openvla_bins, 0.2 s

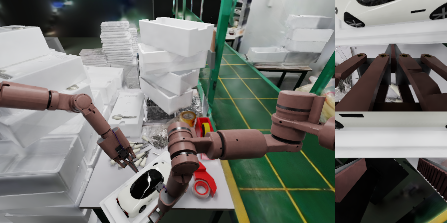R -5 336 553, -12 70 70, 72 -43 55, 81. L -133 234 647, 42 80 42, -70 58 -41, 0. Base. Camera 675, 0 -79 -61

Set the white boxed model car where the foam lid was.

119 130 131 129 132 130 255 121 129 133 128 131 130 0 128 128 128
